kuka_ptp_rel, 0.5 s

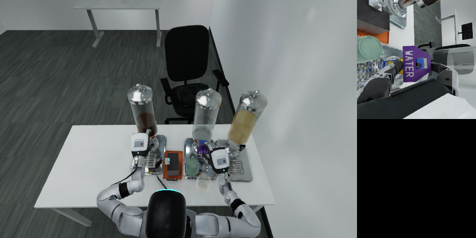R joints -6 -73 34 -13 -19 7 -53, 374 -161 272, 73 50 -47, 55 0 84, 51, tips 12 100 172, 9 172 179, -1 112 104, -22 117 102, -41 127 102. L joints -38 58 -49 -40 35 73 1, 419 133 296, 66 -36 -66, 74 15 66, 61, tips 13 97 166, 19 179 178, 17 112 102, 38 117 97, 57 126 94. Camera -128 -36 1108, 65 2 -76, 4 -100 0

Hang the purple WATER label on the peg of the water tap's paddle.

R: PTP_REL {A1 -4.83, A2 6.58, A3 3.28, A4 8.16, A5 -3.54, A6 -1.19, A7 0.03}
R: GRIP(0.8)
L: GRIP(66.1)
